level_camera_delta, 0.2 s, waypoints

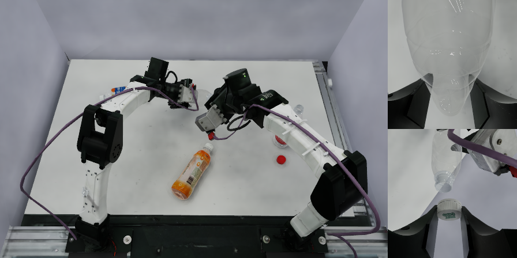R 81 723 557, -49 70 52, -58 -71 41, 29. L -12 855 647, 83 53 15, -15 47 -87, 50. Camera 958, 0 86 51, 100 0 0

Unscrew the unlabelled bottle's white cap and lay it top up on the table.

R505496493499498499471 L503492504503502498457
